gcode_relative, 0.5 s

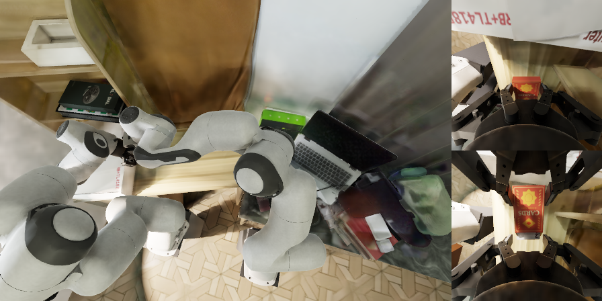R 269 349 161, 0 0 -100, 92 40 0, 70. L 236 429 162, 18 -39 -90, 91 41 0, 60. Camera -3 -39 1055, 37 9 -92, 25 -97 1

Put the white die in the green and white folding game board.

T1 G91 G1 X39.3 Y-104.9 Z1.7 A0.0 B0.1 C-10.1 S34.6
T2 G91 G1 X-4.3 Y-14.9 Z20.7 A-10.6 B-6.8 C3.8 S31.9
